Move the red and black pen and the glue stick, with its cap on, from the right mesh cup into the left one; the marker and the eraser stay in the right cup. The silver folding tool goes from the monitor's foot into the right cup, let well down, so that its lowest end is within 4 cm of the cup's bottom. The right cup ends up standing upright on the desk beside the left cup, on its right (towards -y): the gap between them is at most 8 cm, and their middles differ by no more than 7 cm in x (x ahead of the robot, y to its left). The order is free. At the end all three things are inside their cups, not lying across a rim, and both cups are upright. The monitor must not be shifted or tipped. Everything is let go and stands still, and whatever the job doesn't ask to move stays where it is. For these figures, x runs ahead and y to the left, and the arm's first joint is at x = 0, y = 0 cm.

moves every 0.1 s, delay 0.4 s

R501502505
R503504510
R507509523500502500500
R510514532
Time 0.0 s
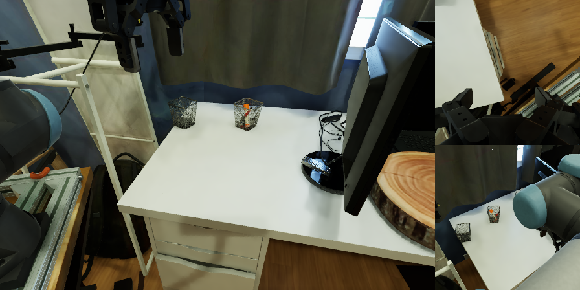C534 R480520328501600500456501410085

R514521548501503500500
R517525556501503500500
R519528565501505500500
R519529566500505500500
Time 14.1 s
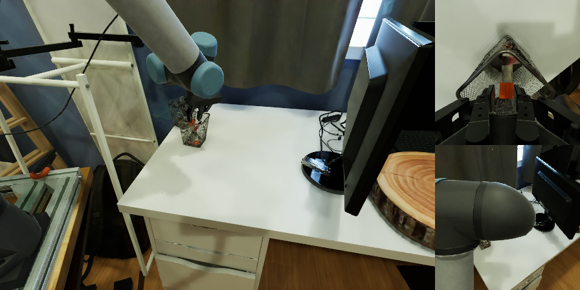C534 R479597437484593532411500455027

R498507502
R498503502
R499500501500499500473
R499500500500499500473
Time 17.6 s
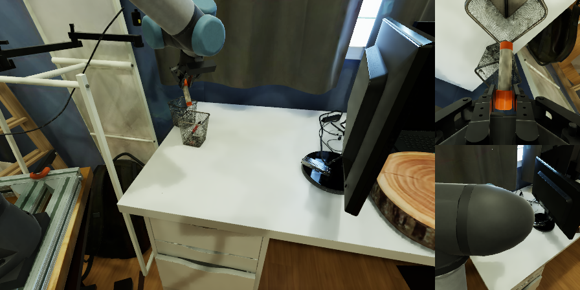C534 R469570454473584546414500448023

R495503517
R499502508
R500501504
hold
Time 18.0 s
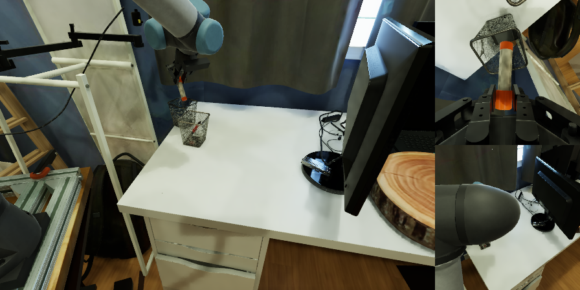C534 R462571469469584545418501442023

hold
hold
hold
hold
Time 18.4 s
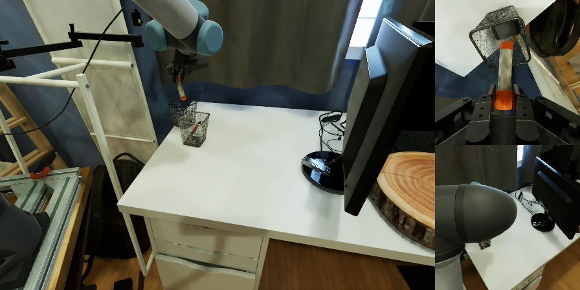C534 R461572472469583546419501442023

R501506500
R501511500501499500490
R501526501502499500490
R501538501503498501490
R501543500503499501490
R501539499
R500534498
R500534498
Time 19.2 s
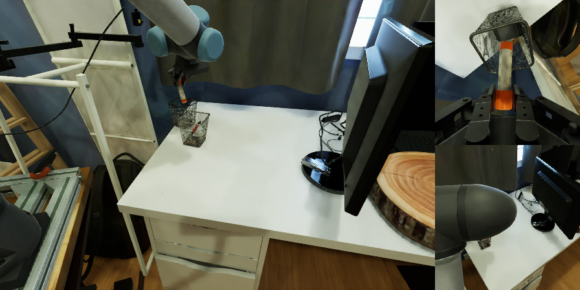C534 R462577473468583547419503441023

R500526497
R500520498
R500510498500500501514
R499506498500500501506
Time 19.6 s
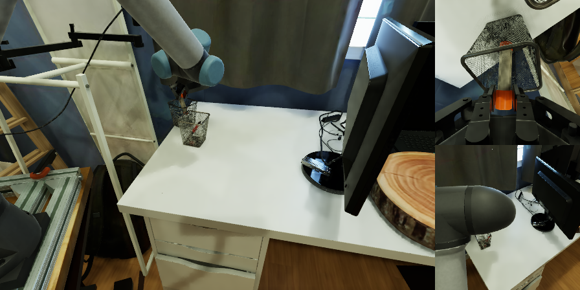C534 R462591474468581548420504440023

R500501498500500501506
R500501498
hold
hold
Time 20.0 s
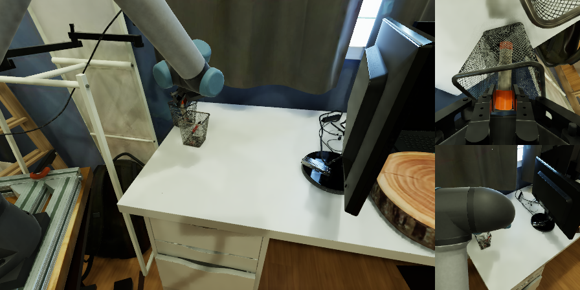C534 R462597473467581549420503440025

hold
hold
hold
hold
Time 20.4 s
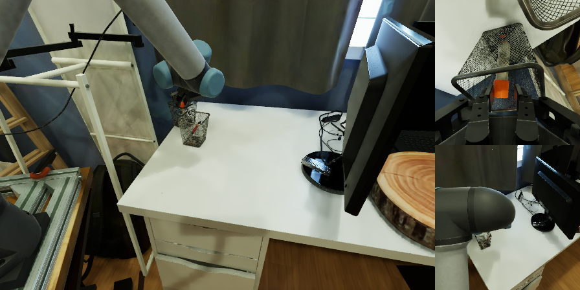C534 R462597473467581548420503440029

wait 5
R501494498
R502489497
R505475493
R507465490
R511462484497503501500
R513467480495506502500
R519480472488514504500
R522489467484520505500
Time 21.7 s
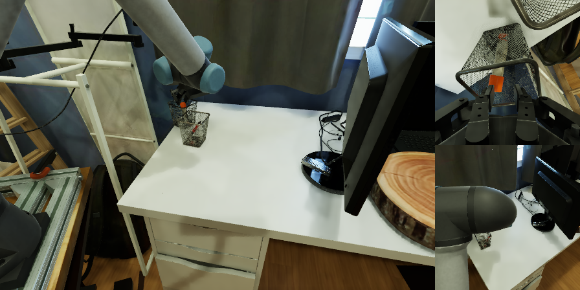C534 R463592471467581548420502440029

R529497457477529506500
R533497451474533506500
R535497447473537505500
R535496448474537503500
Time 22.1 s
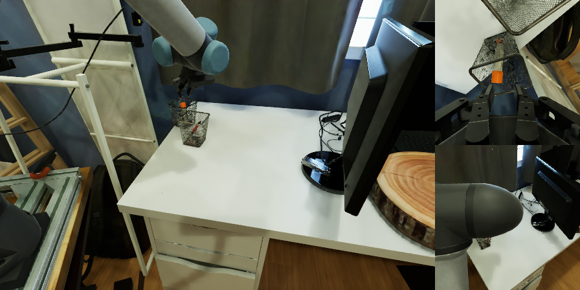C534 R468582463469584544414494450029

R531495454478534501500
R528495459481530500500
R522496469487523498500
R519496475489519498500
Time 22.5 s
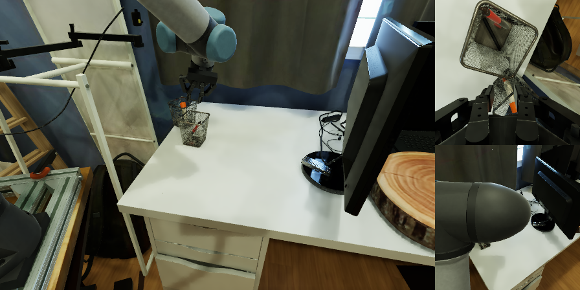C534 R480582445477594526403477494029

R513496485493512498500
R510496490495509499500
R506496496498503498500
R504496499
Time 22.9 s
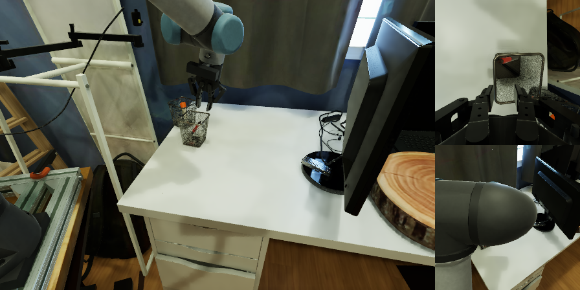C534 R489582431483598511408480533029

R502496501
R501497501
R501497501
R501498501
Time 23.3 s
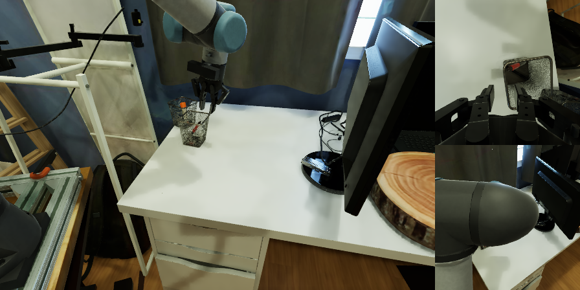C534 R491582427485599506411484543029

hold
hold
hold
R498504498
